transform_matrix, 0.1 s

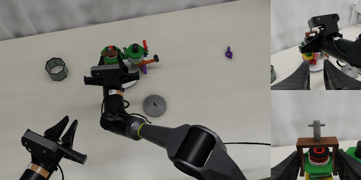R 476 22 176, 98 -3 -18, -3 -100 1, 47. L 260 144 247, 84 -51 -17, -52 -86 -1, 19. Camera -6 9 986, 42 -5 -91, -13 -99 0
right matrix: 0.182 -0.030 0.983 0.476 0.005 -1.000 -0.031 0.022 0.983 0.011 -0.182 0.176; gripper: 0.047
left matrix: 0.143 -0.517 0.844 0.260 -0.093 -0.856 -0.509 0.144 0.985 -0.005 -0.170 0.247; gripper: 0.019

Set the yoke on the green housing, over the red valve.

right matrix: 0.164 -0.057 0.985 0.485 -0.010 -0.998 -0.056 0.018 0.986 -0.001 -0.164 0.173; gripper: 0.001
left matrix: 0.143 -0.517 0.844 0.260 -0.092 -0.856 -0.509 0.144 0.985 -0.005 -0.170 0.247
